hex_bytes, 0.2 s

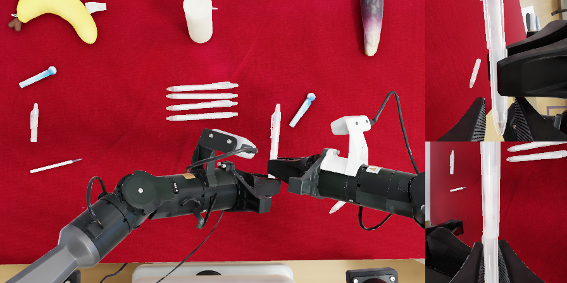R 99 644 -7, -79 58 19, 61 79 13, 10. L 84 650 -36, 85 53 6, 53 -82 -22, 21. Camera 853, -1 100 5, 100 1 0

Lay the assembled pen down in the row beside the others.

800800800800800800FFF800800800800800800CF0
